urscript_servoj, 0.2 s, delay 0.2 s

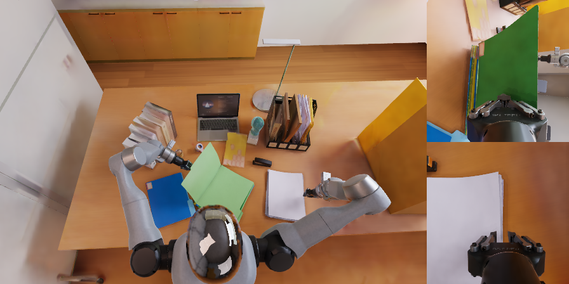R joints -106 -36 2 92 129 -18 -15, 324 -580 52, 19 5 -98, -22 -97 -9, 25. L joints 142 71 -41 -69 -135 33 73, 456 47 169, -30 -82 -50, -26 -43 86, 0. Camera -83 11 1361, 53 -4 -85, -6 -100 1
servoj([-1.8566, -0.6237, 0.0263, 1.6069, 2.2599, -0.3058, -0.2548]) # right
rq_move(192) # right
servoj([2.4793, 1.2367, -0.7077, -1.1981, -2.3602, 0.5826, 1.2725]) # left
rq_move(255) # left

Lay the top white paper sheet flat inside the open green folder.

servoj([-1.8714, -0.6149, 0.0410, 1.6030, 2.2608, -0.3023, -0.2461]) # right
rq_move(195) # right
